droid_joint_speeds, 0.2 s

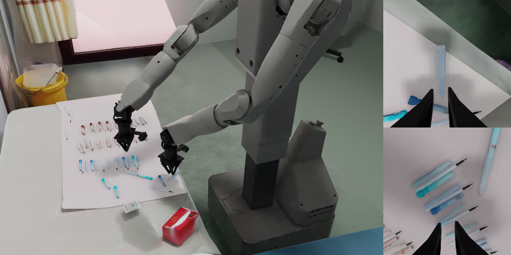R joints -39 -24 68 40 55 28 48, 596 -246 100, 0 -1 -100, 59 81 -1, 16. L joints 32 4 -83 -44 -52 -4 52, 427 -78 39, 0 0 -100, -52 85 0, 18. Torso joints -275. Base. Camera 834 1340 1298, -28 -78 -56, -94 34 0

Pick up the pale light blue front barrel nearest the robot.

[0.00, 0.00, 0.00, 0.00, 0.00, 0.00, 0.00, 0.81, -0.01, -0.06, -0.01, 0.13, -0.01, -0.03, -0.06, 0.79, 0.000, 0.000, 0.000, 0.00]
